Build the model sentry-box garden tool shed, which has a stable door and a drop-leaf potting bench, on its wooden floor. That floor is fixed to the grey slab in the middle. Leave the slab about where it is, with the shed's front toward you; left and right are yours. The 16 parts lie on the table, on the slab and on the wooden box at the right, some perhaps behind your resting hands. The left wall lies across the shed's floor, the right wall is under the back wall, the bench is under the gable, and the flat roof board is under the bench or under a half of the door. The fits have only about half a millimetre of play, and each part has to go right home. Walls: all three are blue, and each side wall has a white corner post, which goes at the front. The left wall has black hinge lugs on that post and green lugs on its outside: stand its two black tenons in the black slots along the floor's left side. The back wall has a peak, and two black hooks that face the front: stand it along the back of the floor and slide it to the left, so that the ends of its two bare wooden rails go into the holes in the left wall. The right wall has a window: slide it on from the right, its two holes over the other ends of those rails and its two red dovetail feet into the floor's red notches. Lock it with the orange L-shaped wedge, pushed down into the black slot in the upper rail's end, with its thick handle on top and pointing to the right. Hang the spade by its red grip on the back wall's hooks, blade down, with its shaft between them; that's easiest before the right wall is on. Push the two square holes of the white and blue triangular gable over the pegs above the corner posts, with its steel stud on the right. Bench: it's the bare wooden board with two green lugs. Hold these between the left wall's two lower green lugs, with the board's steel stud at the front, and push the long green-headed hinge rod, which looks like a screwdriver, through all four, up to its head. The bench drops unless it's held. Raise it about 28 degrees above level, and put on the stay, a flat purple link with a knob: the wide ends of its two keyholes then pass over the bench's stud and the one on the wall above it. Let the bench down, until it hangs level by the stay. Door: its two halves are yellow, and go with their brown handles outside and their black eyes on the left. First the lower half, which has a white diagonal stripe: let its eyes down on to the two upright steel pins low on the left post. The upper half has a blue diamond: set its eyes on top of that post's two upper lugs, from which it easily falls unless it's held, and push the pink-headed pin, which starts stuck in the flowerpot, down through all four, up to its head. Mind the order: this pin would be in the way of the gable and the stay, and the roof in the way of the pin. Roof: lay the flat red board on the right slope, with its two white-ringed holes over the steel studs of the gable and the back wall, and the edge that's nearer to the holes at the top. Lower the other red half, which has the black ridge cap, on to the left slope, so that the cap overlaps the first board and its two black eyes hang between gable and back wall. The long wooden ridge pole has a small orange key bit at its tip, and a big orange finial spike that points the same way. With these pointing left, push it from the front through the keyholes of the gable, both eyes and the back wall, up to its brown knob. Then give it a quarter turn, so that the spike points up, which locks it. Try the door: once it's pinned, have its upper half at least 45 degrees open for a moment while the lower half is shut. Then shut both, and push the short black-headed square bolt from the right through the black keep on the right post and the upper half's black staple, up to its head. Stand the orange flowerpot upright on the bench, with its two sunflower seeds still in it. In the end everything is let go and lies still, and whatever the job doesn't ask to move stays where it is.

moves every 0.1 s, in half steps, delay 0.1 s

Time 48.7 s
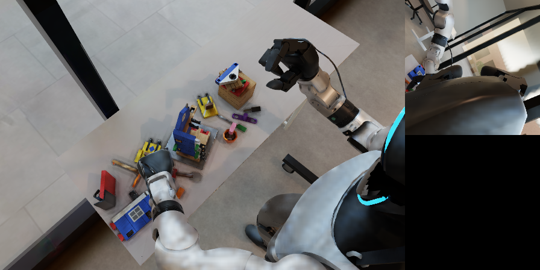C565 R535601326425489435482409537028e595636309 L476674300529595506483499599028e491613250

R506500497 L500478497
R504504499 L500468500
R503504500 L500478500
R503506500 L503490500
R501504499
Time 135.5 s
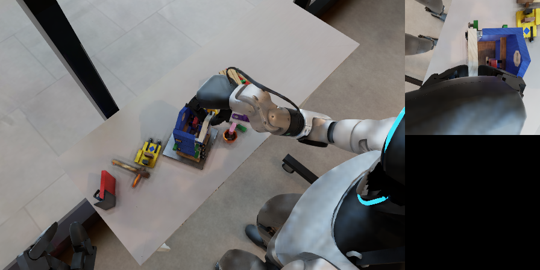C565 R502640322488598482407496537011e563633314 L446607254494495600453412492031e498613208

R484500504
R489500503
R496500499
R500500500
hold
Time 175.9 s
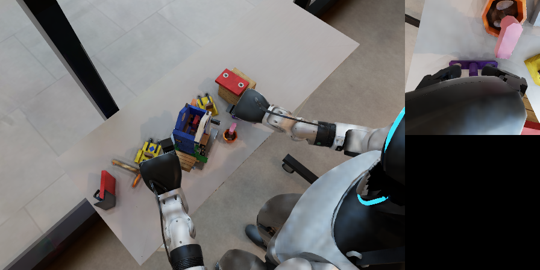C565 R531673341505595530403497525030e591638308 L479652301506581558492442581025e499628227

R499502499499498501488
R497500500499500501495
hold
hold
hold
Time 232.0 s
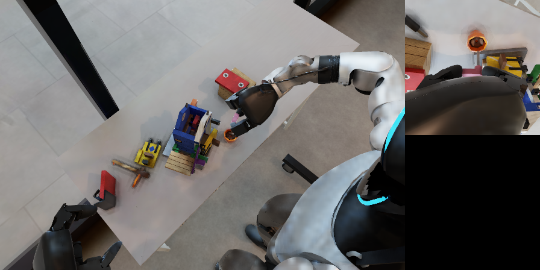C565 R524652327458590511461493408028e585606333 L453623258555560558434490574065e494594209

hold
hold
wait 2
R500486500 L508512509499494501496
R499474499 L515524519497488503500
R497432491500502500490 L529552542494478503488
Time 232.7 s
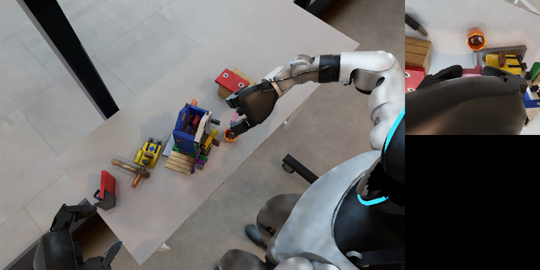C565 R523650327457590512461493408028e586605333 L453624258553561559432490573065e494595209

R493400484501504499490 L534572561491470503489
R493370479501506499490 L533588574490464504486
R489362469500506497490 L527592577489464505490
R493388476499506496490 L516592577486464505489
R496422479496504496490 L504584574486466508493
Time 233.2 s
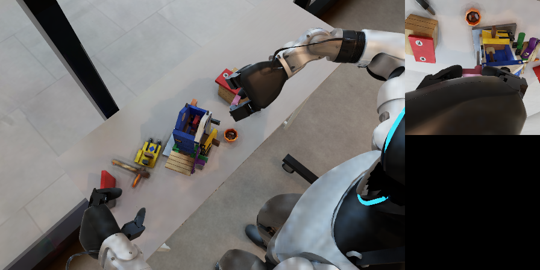C565 R521625325458589517457497410028e588595333 L460640273538564567417492555049e493601212

R502464490 L496582573486468508494
R501484496 L496584573487470507500
L489578572487472507500
L486574572487474507500
L476564562487476510500
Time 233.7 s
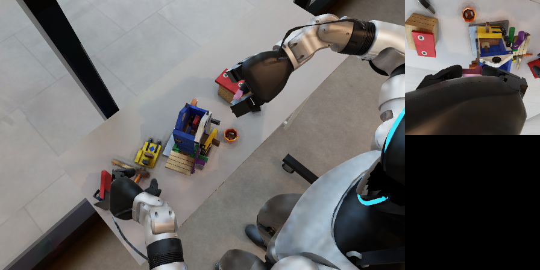C565 R521618322460590516455496411028e588591333 L462656289523568569407494537043e491617229

L475558555489478508500
L482544542491486508500
L481530529493490510500
L490512515496498507500
L497502511497502506500
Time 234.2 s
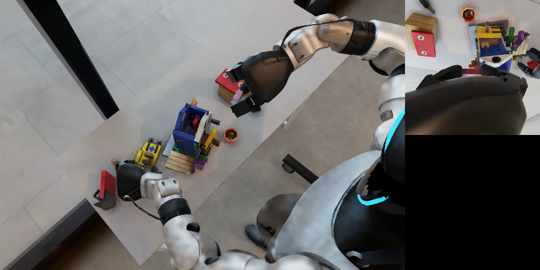C565 R521618322459590516455496411028e588591333 L458669300509573568402493521043e496623249

L503494511499506504500
L507494513500508506500
L508492514500508506500
L508492517500508506500
L505496511500506503500
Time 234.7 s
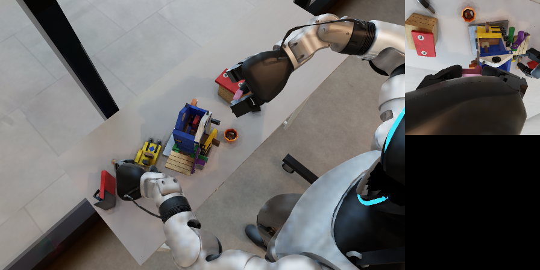C565 R521618322459590516455496411028e588591333 L458669301509573567403492521043e496623250

L501498504
L503498503
hold
hold
hold
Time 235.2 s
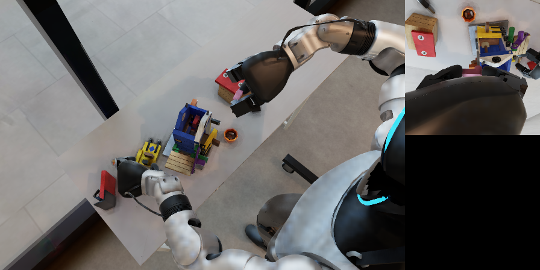C565 R521618322459590516455496411028e588591333 L458668302510573567403491523043e496623250

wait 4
L504504510
L508508520
L514510531
L515512533
L508510523
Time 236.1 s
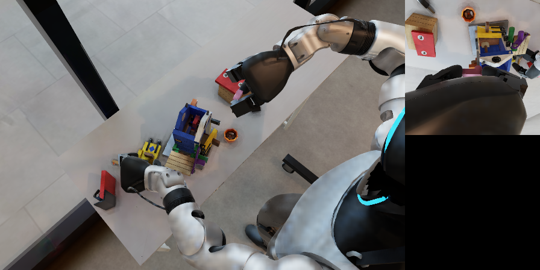C565 R521618322459590516455496411028e588591333 L460669306510573567403492523043e498623255

L503510511
L504506510
L506504509499500501484
L501502504499500501484
L501500504499502501489
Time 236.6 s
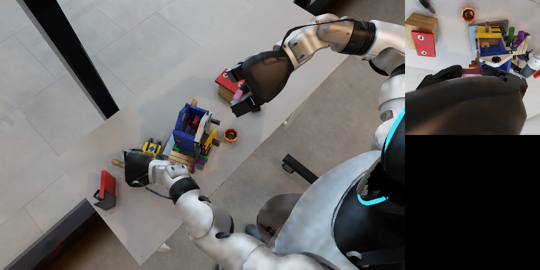C565 R521618322459590516455496411028e588591333 L461671309509574567403492522035e502622261

L503500503
L503500503
L504500504
hold
L501500501500500500480
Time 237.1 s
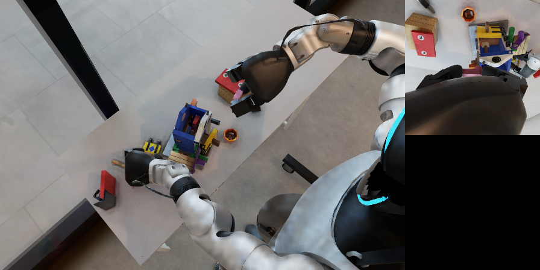C565 R521618322459590516455496411028e588591333 L461671309509574567403491523027e502622261

L501500501500500500480
L501498501500500500487
L501498501500500500487
L501500501500500500487
L497496497
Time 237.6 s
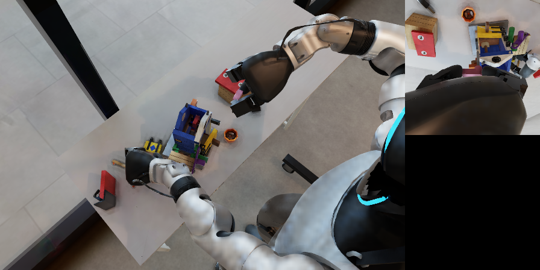C565 R521618322459590516455496411028e588591333 L462670309510574567403491523023e502622261

L496490496
L499478499
L504472501
L508480503
L508492503
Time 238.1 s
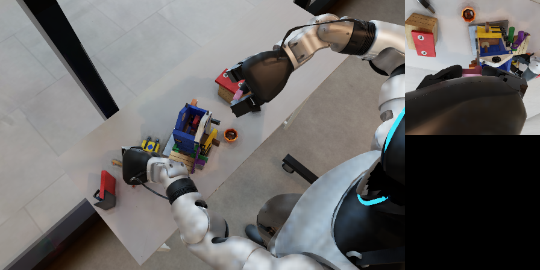C565 R521618322459590516455496411028e588591333 L461667309508575566403490524023e499621258

L504500501
hold
hold
hold
hold
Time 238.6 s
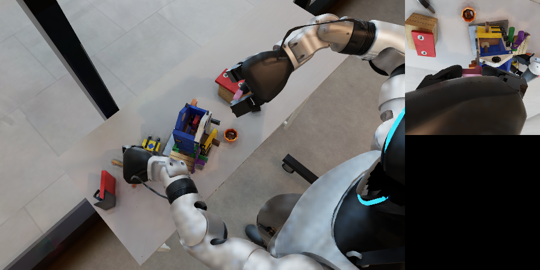C565 R521618322459590516455496411028e588591333 L461666309509574566403491523023e499621257

L500494497
L500486494
L496472482506504497490
L495464472507506496490
L492456452511514495490
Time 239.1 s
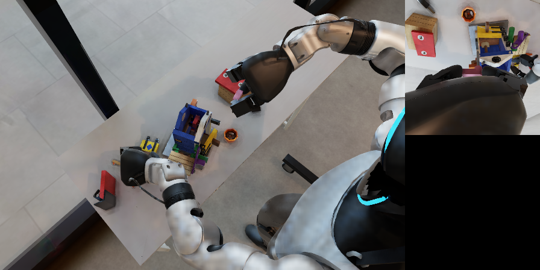C565 R521618322459590516455496411028e588591333 L461664308509574567403491523023e497621255

L494452442514522492490
L500460428516534493490
L507470424516544496490
L521496438508552500490
L519516442500552508490
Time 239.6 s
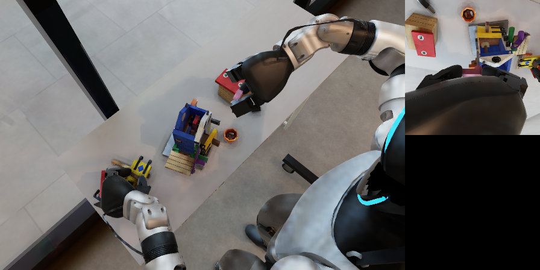C565 R521618322459590516455496411028e588591333 L457657288525569568409493540023e490617231

L529538467496546510490
L523548469491538511490
L516548482491526511490
L512548489491518508490
L503538492494506506490
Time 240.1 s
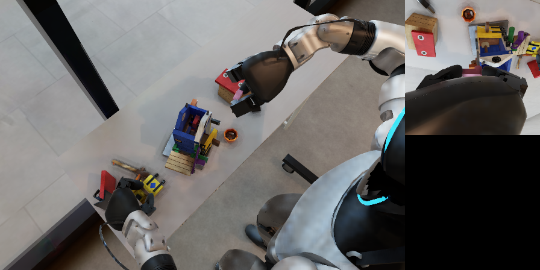C565 R521618322459590516455496411028e588591333 L462664282539572557424491565023e492617226

L497530491
L496520493
L494514494
L496508493
L497504494
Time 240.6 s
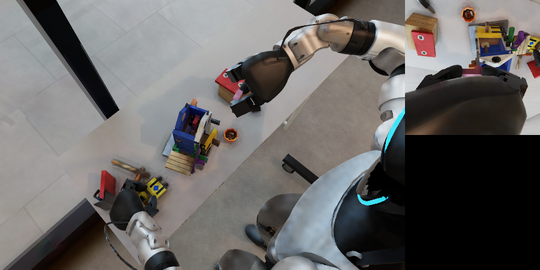C565 R521618322459590516455496411028e588591333 L463670282540574554427491567023e493620228

L497502494
L497502494
L496502496
L496502496
L496502496
hold
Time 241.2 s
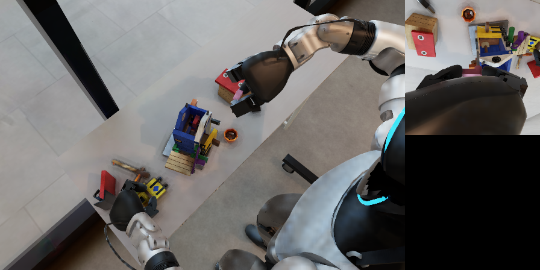C565 R521618322459590516455496411028e588591333 L463671282540574554427490567023e493621228

hold
hold
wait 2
L500500500500500500529
L500500500500500500529
L500500500500500500520
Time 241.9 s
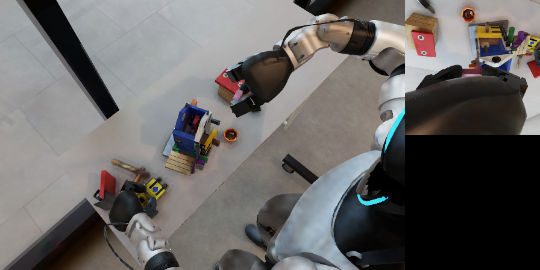C565 R521618322459590516455496411028e588591333 L462671282539575554426490567027e493621228

L503498503501502499514
L503498503501502499510
L501498501501502499507
L500498503501500499506
L500498503500500500505
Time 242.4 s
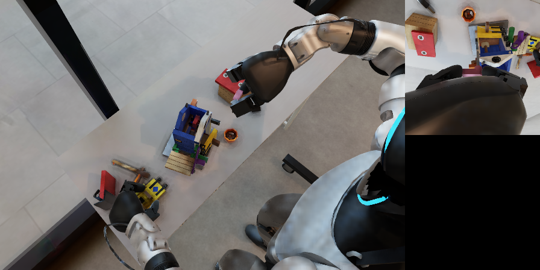C565 R521618322459590516455496411028e588591333 L462671281540575554427491567040e493621228

L500498503500500500505
L499490501500500500505
L499482501500500500505
L494470497489502503500
L487462490480502505500
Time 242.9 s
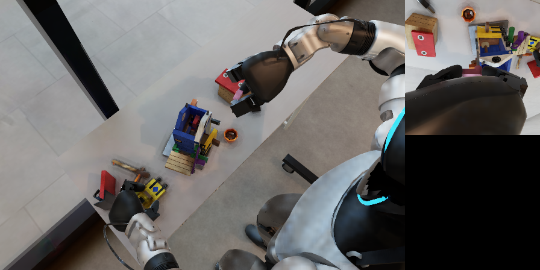C565 R521618322459590516455496411028e588591333 L462670281540575553427491568041e493620228

L486468486473502507500
L489484480469502505500
L495494489480502502500
L497500491489500503500
L497502494
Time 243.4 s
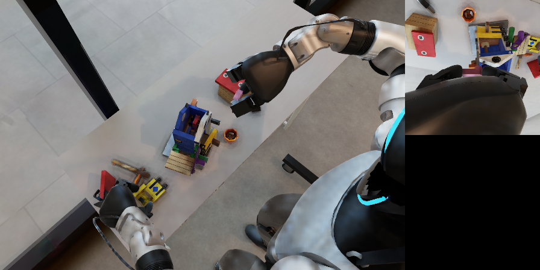C565 R521618322459590516455496411028e588591333 L460664280538584539428500570041e490614227

L497500497
L496498496
L494498497
hold
hold
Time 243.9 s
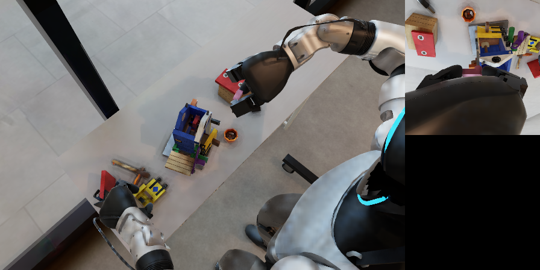C565 R521618322459590516455496411028e588591333 L460664279537584538428501569041e490614227

hold
hold
L504510504
L510520507500498500500
L514530512
L514536512
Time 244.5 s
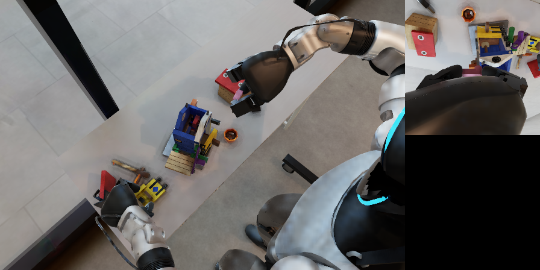C565 R521618322459590516455496411028e588591333 L461665280537585538428500569041e490615228

L511532509
L504524501
L507518502
L507514502501500499482
L506510500501500499482
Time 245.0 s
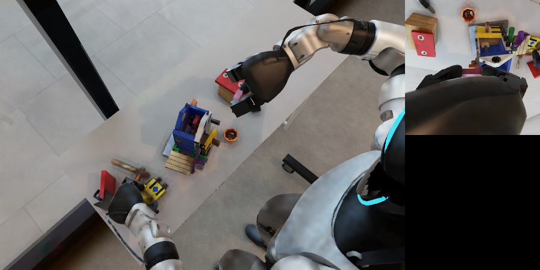C565 R521618322459590516455496411028e588591333 L462670282536585539427500569041e491618230

L504506499500500500488
L506504500500500500494
L506504500
L503504500
hold
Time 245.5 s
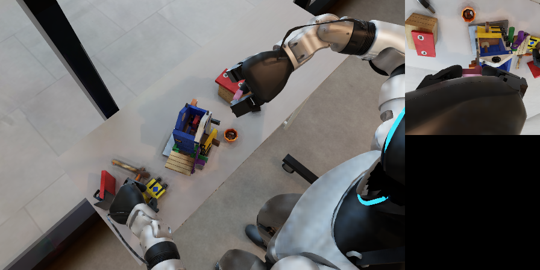C565 R521618322459590516455496411028e588591333 L463671282536585539427500569028e491618230

hold
L501500499500500500480
L500500500500500500480
L500500500500500500487
L499500499500500500487
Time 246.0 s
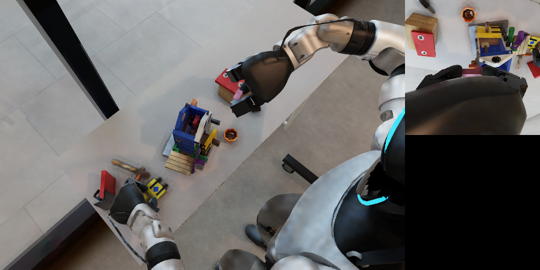C565 R521618322459590516455496411028e588591333 L463671282537585539427500569023e491618230

L500500500500500500487
L500494500
L500488500
L500476500
L499466501
L499472504
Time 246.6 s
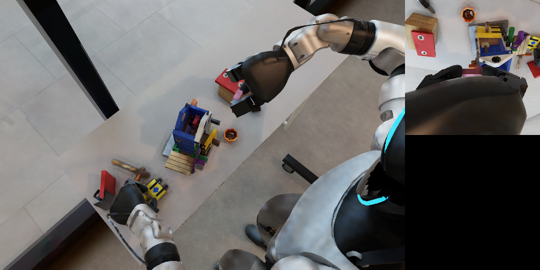C565 R521618322459590516455496411028e588591333 L463670281536585538428500569023e491618230

L498482507
L499490504
L497492506
L497492506
L496492504
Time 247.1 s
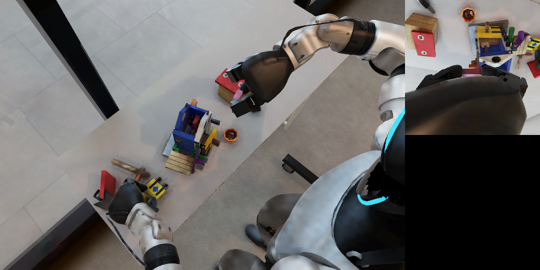C565 R521618322459590516455496411028e588591333 L463668282536585538428500569023e490616229

L497494503
L499496501
hold
hold
L500490500500502500490
L501482499500506500490
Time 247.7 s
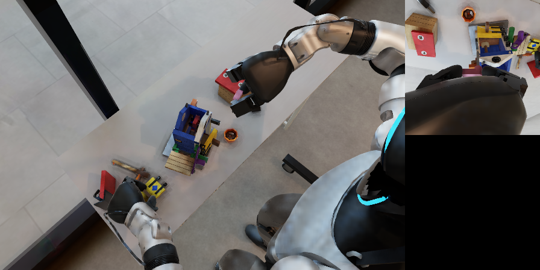C565 R521618322459590516455496411028e588591333 L463667282537585539427500569023e490615228

L510466493500524500490
L517454489501542499490
L530448488499566501490
L544454491496582501490
L550458494493592504490
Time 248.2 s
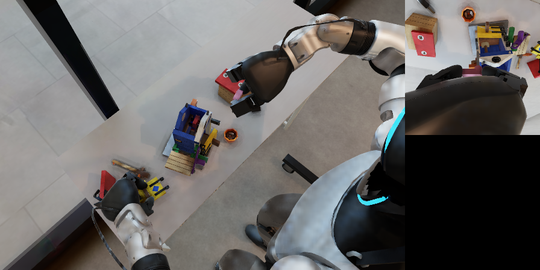C565 R521618322459590516455496411028e588591333 L464658281544584531443499582023e489610225

L545462492490592507490
L547468494487590513490
L545470495486588517490
L550476499483588522490
L552478502481586527490
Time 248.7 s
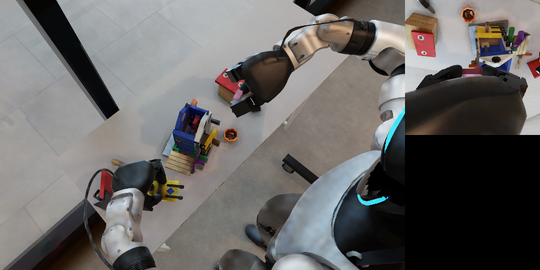C565 R521618322459590516455496411028e588591333 L475647283544589490514504599023e487604229

L551484504481582532490
L552486508482580534490
L551488512484574535490
L548490512482568536490
L544492513485562539490
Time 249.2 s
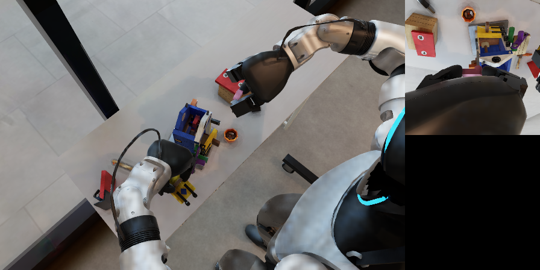C565 R521618322459590516455496411028e588591333 L486642286505593463564526572023e485600237

L542494515487558538490
L544496516488554539490
L541496516491552539490
L539498520492546538490
L536500520494544539490
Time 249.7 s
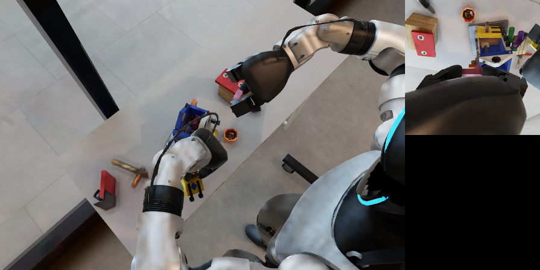C565 R521618322459590516455496411028e588591333 L497640290461584463577552538023e486598246

L534502520495538538490
L535504522495538538490
L534506523497534537490
L528508523499532537490
L527510522499530537490
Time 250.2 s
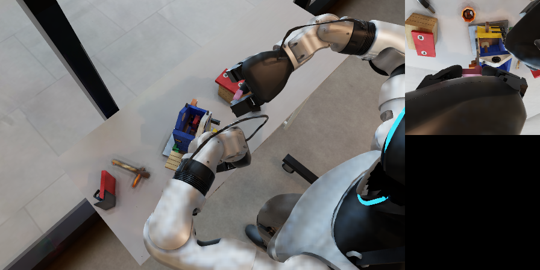C565 R521618322459590516455496411028e588591333 L506641295430568477567573514023e489598257

L529510525499530537490
L528510526501528535490
L525512526502526534490
L522512526504526535490
L525512526504526535490
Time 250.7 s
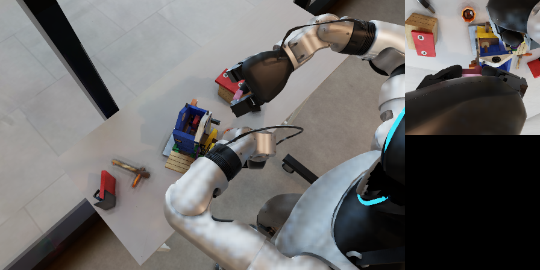C565 R521618322459590516455496411028e588591333 L513643300412548496548588501023e496599267

L522514529505526537490
L519516529505526537490
L515516530505524537490
L514516529506524535490
L508516526507522533490
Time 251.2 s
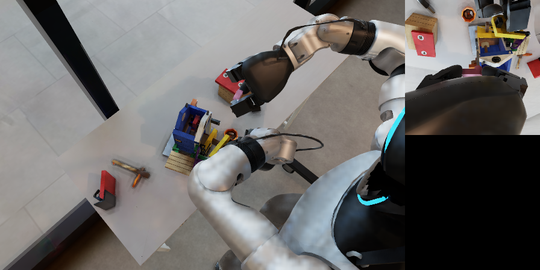C565 R521618322459590516456496411028e588591333 L518647305405526515526596497023e504602274

L504514521507518527490
L502514520505518523490
L502514520504516521490
L500512514503512517490
L498508510501508513490
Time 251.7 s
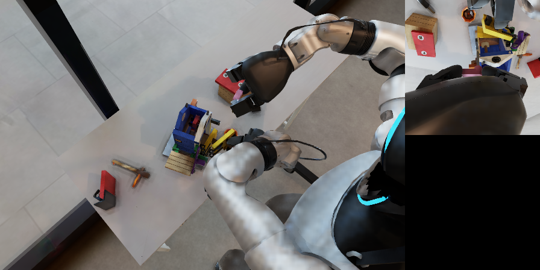C565 R521618322459590516456496411028e588591333 L520650310405506530506600499023e510604277

L496506504501506507490
L499506504500506506490
L500506503
L501504501
L503504500
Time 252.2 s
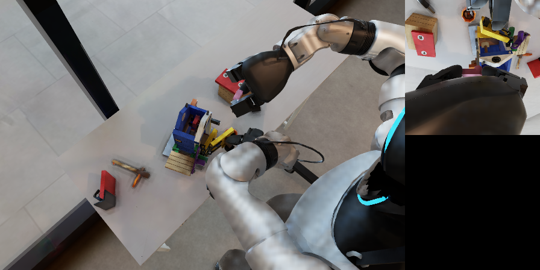C565 R521618322459590516456496411028e588591333 L519651311406502533502600499023e512604278

L503504500
L503504500
hold
hold
hold
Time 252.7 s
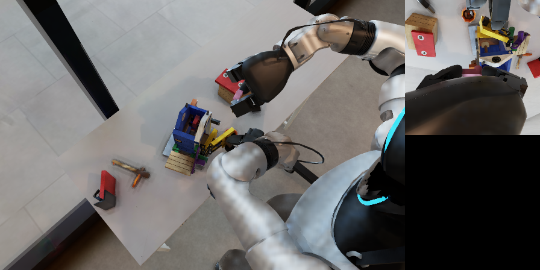C565 R521618322459590516456496411028e588591333 L519651311406501534501600499023e512605278

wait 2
L499500501501498501490
L497498506
L491498508
L486498508
L489498505
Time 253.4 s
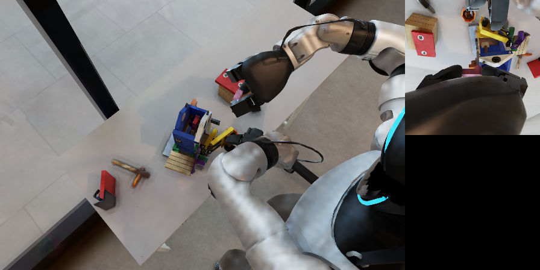C565 R521618322459590516456496411028e588591333 L519651311406501533501600500023e512605278

L486498505
L484496507
L480498508
L481500507
L486500505
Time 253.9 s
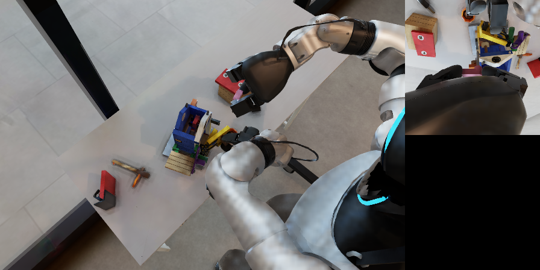C565 R521618322459590516456496411028e588591333 L516652312406501533501600499023e511604278

L491498503
L496498501
hold
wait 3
R486510488
R471520475
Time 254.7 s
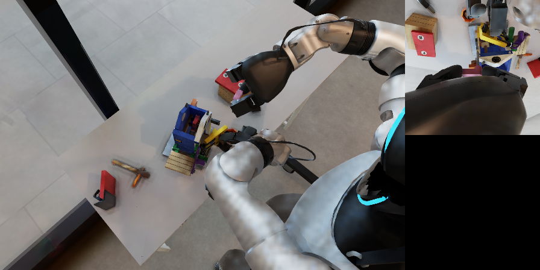C565 R521618322459590516456496411028e586592333 L515652313406501533501600500023e511604278

R441540454
R422558439503502497490
R425558439
R438550459504506499490
R465536484503506500490
